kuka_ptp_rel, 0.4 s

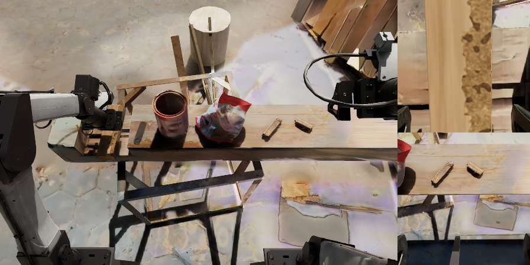R joints -12 77 98 -84 -5 -11, 272 -341 318, 46 -1 -89, 0 -100 1, 98. L joints 0 120 70 -21 0 1, 438 298 -15, 34 0 -94, -2 -100 -1, 83. Camera -10 -30 703, 50 1 -87, 0 -100 -1

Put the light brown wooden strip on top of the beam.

L: PTP_REL {A1 -0.04, A2 2.00, A3 -1.28, A4 2.98, A5 -0.11, A6 -0.44}
L: GRIP(84.0)
